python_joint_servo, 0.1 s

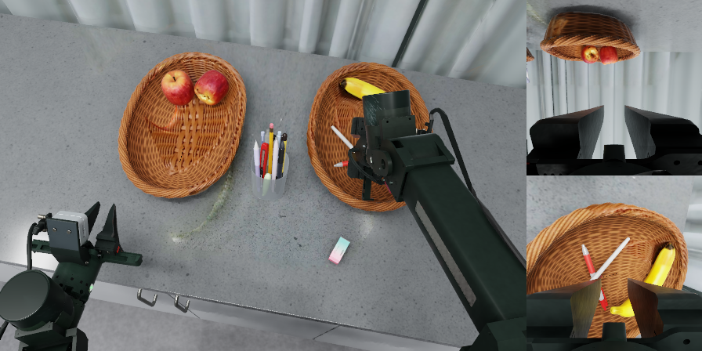R joints 16 110 88 -34 3 101, 478 -116 133, 55 10 -83, 83 6 56, 28. L joints 20 38 8 18 20 5, 284 292 159, 98 0 -19, 0 100 -1, 25. Camera 93 10 775, 42 5 -90, 14 -99 1
right.servo_j([0.274, 1.922, 1.541, -0.594, 0.060, 1.754])
right.gripper.move(0.028)
left.servo_j([0.348, 0.662, 0.136, 0.318, 0.341, 0.087])
left.gripper.move(0.025)

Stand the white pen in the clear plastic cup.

right.servo_j([0.239, 2.010, 1.690, -0.765, 0.038, 1.900])
